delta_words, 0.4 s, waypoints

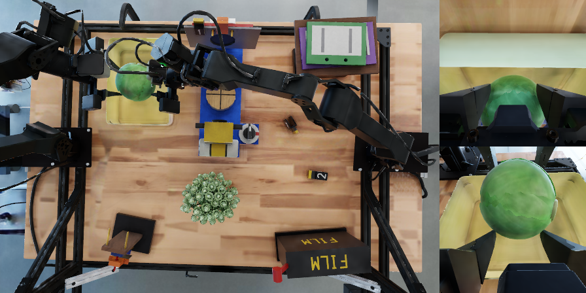R -191 661 198, -76 65 2, 4 1 100, 57. L -296 659 201, 50 87 -2, 2 1 100, 60. Camera 737, -2 100 3, 100 2 0

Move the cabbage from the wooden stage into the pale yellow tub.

R left 2 down 1 ccw 1 close 1 L right 3 down 6 tipright 1 close 2
